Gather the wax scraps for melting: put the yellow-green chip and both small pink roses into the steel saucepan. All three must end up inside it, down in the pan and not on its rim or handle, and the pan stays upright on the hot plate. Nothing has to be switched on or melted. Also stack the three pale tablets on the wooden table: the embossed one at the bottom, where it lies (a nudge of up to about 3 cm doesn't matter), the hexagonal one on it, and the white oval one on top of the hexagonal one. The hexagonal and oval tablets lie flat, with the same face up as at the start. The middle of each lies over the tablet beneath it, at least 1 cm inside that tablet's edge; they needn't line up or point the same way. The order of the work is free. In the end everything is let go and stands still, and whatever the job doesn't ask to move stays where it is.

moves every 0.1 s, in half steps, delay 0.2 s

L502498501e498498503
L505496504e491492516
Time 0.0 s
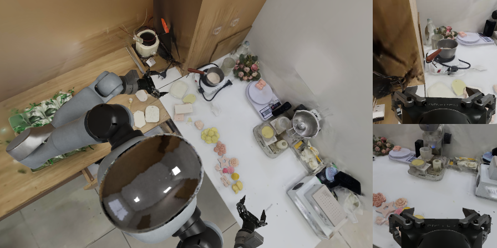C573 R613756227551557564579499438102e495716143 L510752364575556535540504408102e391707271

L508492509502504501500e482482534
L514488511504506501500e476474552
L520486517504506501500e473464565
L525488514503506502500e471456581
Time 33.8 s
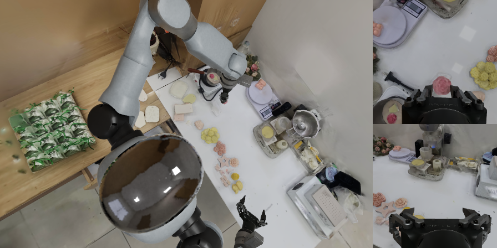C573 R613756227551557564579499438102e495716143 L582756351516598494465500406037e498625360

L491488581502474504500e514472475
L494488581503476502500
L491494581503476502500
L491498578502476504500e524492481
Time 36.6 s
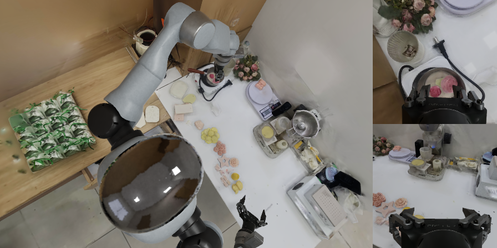C573 R613756227551557564579499438102e495716143 L577771385510599500506500400049e517628351

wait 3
L497460498
L494422498500496500500
L480422487500492500540
L456448472500490503540
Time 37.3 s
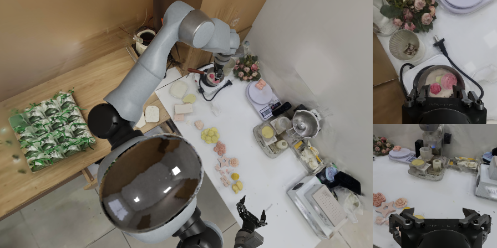C573 R613756227551557564579499438102e495716143 L576763386510600501507500400049e514624349

L437476460498490506540
L437486457496492505523
L435496460496490505511e481462478
L437500460498490503500e484464475
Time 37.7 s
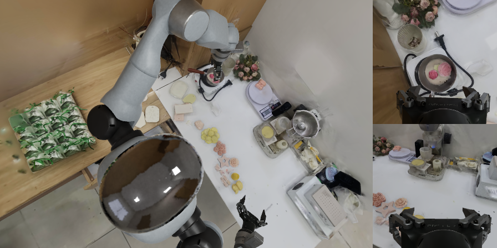C573 R613756227551557564579499438102e495716143 L566755380507600501514500401098e508613346

L437504460499490504500
L436506459499490504500
L437508460499490504500
L436510459498490503500
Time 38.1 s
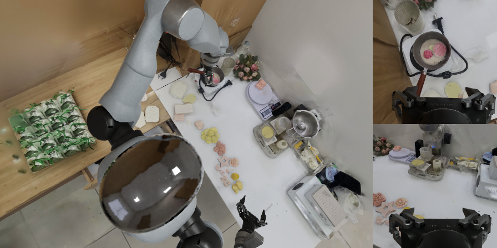C573 R613756227551557564579499438102e495716143 L553756374505600501522500402101e504607342

L437512460498490503500
L437512460496488505500
L439514459496488505500
L439514461498488503500e467492510
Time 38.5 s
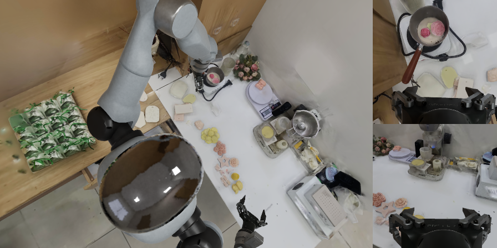C573 R613756227551557564579499438102e495716143 L541758366502600501529500404101e499603341

L439514461498488503500e464494515
L441514458498488503500
L440516460496488505500
L440518460496488505500
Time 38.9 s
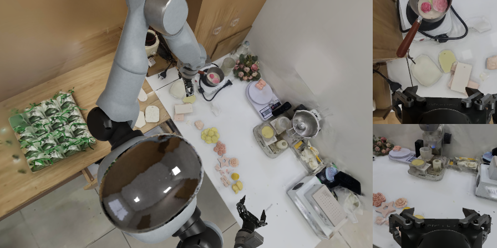C573 R613756227551557564579499438102e495716143 L528761360499600500538500407101e494602343

L441518463498488503500e470502517
L439516461498488503500e464504521
L440518460498488503500
L442518461498488503500
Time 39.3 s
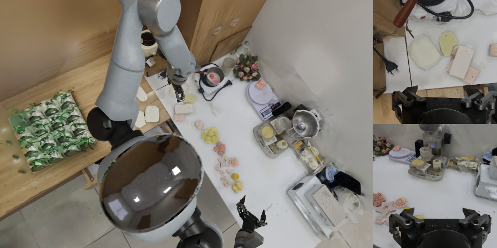C573 R613756227551557564579499438102e495716143 L516765353497600498546500411101e490602344

L442520461496488505500
L442520461496488505500e468516529
L441522463496490505500e462520534
L443524459496490502500
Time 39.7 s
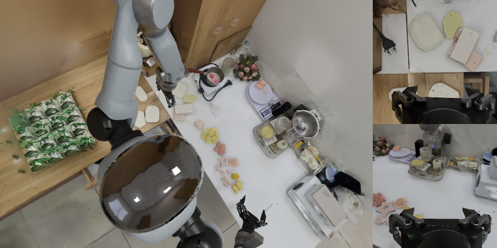C573 R613756227551557564579499438102e495716143 L504769346494600497553501415101e486604348

L443524462496490502500
L439526461496490505500
L442528464498490503500e469532534
L443528462498490503500e461536538
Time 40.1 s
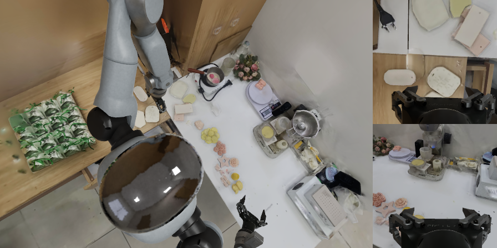C573 R613756227551557564579499438102e495716143 L493774339493600494559500420101e481608354

L465516473496492502500
L471516478497496500500
L470520483499496502500
L465520476498494503500
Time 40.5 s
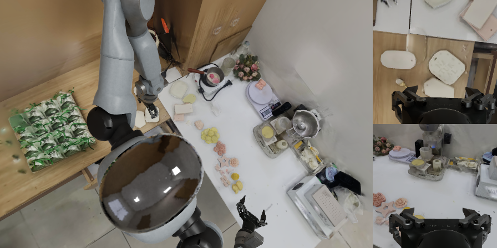C573 R613756227551557564579499438102e495716143 L485778335492599493563499423101e476614360

L482512487e477520517
L487514490e474522518
L492516491
L490516493
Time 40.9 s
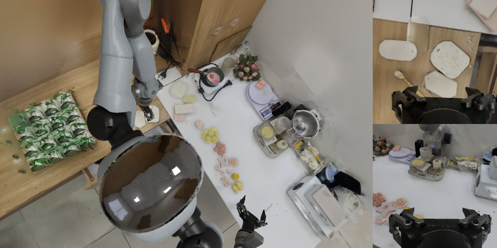C573 R613756227551557564579499438102e495716143 L480782331491599492565500424101e474619363

L494512495
L494510498
L496510499
L496510499500498500500e487516510
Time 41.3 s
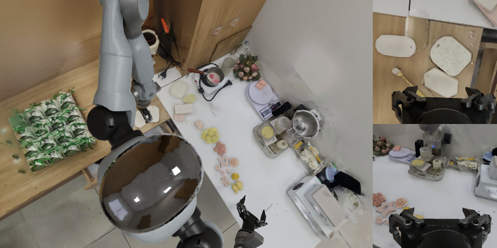C573 R613756227551557564579499438102e495716143 L478784330491599491565499424101e473622365

L497510498e484516511
L497510498
L500506500
hold
